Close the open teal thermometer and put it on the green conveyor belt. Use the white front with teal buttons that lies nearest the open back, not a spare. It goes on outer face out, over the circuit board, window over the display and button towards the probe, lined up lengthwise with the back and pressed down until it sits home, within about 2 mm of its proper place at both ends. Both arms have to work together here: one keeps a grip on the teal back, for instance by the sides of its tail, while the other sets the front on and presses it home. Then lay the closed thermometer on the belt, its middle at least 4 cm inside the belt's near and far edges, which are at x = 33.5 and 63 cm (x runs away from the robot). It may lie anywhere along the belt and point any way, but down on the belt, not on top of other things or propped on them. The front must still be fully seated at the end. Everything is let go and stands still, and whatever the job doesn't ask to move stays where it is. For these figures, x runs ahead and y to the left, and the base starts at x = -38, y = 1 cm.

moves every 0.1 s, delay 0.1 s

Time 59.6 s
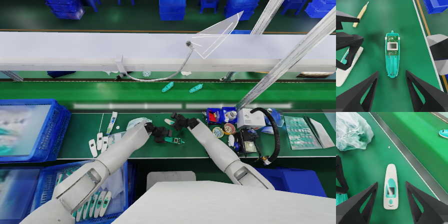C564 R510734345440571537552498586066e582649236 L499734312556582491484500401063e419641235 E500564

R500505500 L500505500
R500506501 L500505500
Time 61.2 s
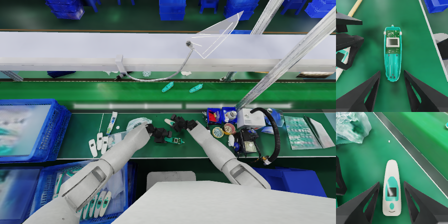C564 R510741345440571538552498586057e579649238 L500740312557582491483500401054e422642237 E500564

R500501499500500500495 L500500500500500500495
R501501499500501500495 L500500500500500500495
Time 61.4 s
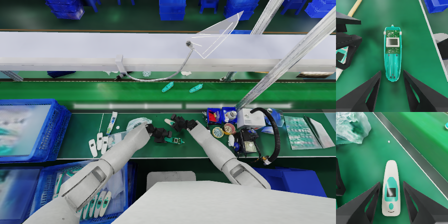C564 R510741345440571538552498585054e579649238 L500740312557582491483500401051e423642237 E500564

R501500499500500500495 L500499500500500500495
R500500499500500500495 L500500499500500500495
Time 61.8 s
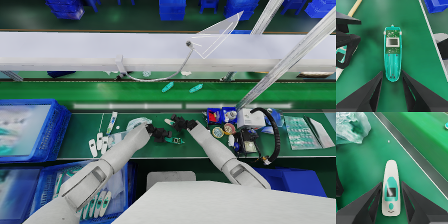C564 R510741345440571538552498585046e579649238 L500740312557582491483500401043e423642237 E500564

R500500500500500500495 L500500499500500500495
R500500500500500500495 L500500500500500500495
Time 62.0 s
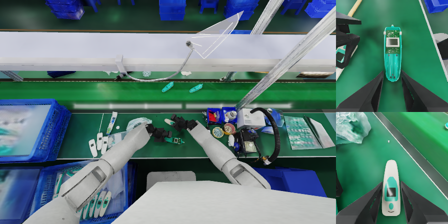C564 R510741345440571538552498585043e579649238 L500740312557582491483500401039e423642237 E500564

R500500500500500500495 L500500500500500500495
R500500500500500500495 L500500500500500500495
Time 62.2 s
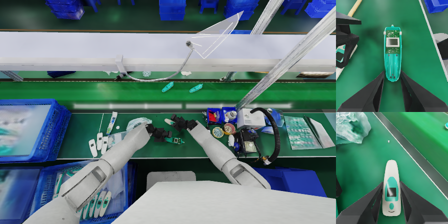C564 R510741345440571538552498585039e579649238 L500740312557582491483500401036e423642237 E500564

R500500500500500500495 L500500499500500500495
R500500500500500500495 L500500500500500500495
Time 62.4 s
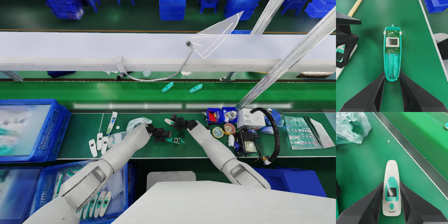C564 R510741345440571538552498585038e579649238 L500740312557582491483500401033e423642237 E500564

R500500500500500500495 L500500500500500500495
R500500500500500500508 L500500500500500500495
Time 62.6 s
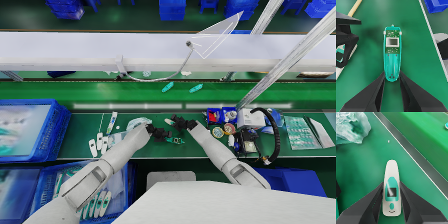C564 R510741345440571538552498585038e579649238 L500740312557582491483500401032e423642237 E500564

L500500500500500500508
hold
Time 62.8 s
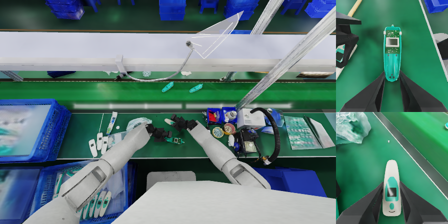C564 R510741345440571538552498585038e579649238 L500740312557582491483500401032e423642237 E500564

hold
hold
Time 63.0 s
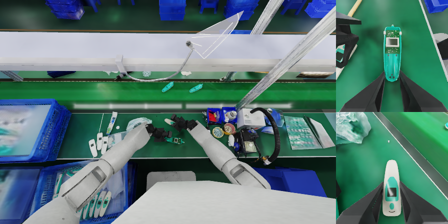C564 R510741345440571538552498585038e579649238 L500740312557582491483500401032e423642237 E500564

R500491500500500500490
R500482500
R503468494500497500490
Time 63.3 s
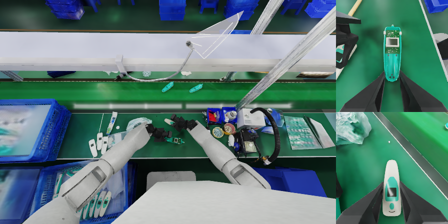C564 R509739344440571537552499586038e580649237 L500740312557582491483500401032e423642237 E500564

R511460490500495500490
R523474482501491500490
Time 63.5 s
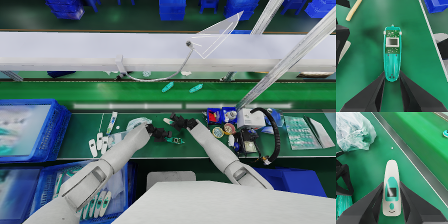C564 R508732343439571535549499587038e583649235 L500740312557582491483500401032e423642237 E500564

R529492474501488499490
R529502473500489498490
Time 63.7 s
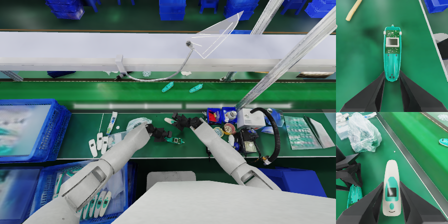C564 R512726340436570532543498590037e590648232 L500740312557582491483500401032e423642237 E500564

R526504470499488499490
R524501470500488500490
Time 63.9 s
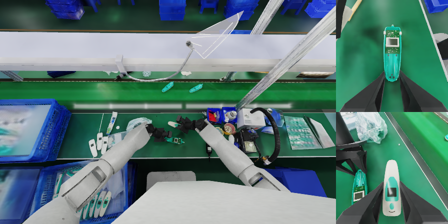C564 R519727334435571526536499593037e597646230 L500740312557582491483500401032e423642237 E500564

R522499472501488500490
R515501470501492499490
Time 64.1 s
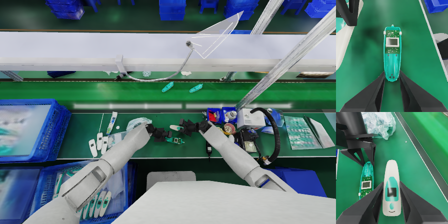C564 R522727328432570520527499596037e602645228 L500740312557582491483500401032e423642237 E500564

R510504465500495499490
R504504464499496500490
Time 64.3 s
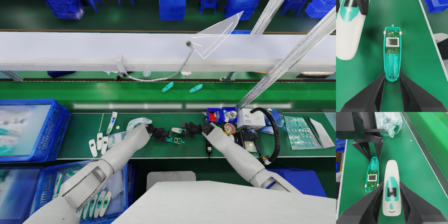C564 R526727323431571517522498597037e606644226 L500740312557582491483500401032e423642237 E500564

R501503474499497500490
R495503483
